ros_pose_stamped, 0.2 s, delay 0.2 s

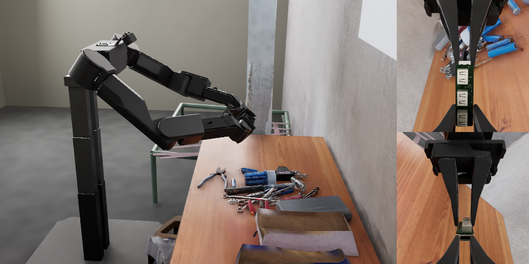R 579 67 144, 20 94 -28, 71 6 71, 9. L 593 118 127, 32 -91 -26, -70 -5 -71, 16. Camera 583 -1760 794, -11 93 -34, 99 11 0
right_pose: {position: {x: 0.5789, y: 0.0672, z: 0.1442}, orientation: {x: -0.366, y: -0.710, z: -0.579, w: 0.160}}
right_gripper: {position: 0.0092}
left_pose: {position: {x: 0.5925, y: 0.1180, z: 0.1269}, orientation: {x: 0.411, y: -0.680, z: 0.595, w: 0.121}}
left_gripper: {position: 0.0155}

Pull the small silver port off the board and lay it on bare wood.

right_pose: {position: {x: 0.5594, y: 0.0349, z: 0.1681}, orientation: {x: -0.360, y: -0.703, z: -0.590, w: 0.166}}
right_gripper: {position: 0.0000}
left_pose: {position: {x: 0.5934, y: 0.1220, z: 0.1236}, orientation: {x: 0.415, y: -0.679, z: 0.594, w: 0.118}}
left_gripper: {position: 0.0000}
